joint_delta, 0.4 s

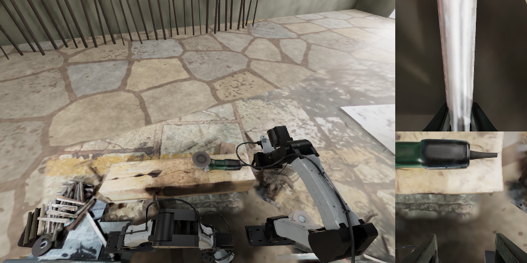R joints 7 70 75 -76 -7 8, 241 -258 361, 29 16 -94, 3 -99 -16, 47. L joints -93 130 60 -12 13 30, -56 -49 17, -24 -12 -96, -82 56 13, 18. Camera -102 43 1002, 65 -4 -76, -4 -100 2

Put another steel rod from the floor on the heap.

R500500500500500500501 L529381477387495442482
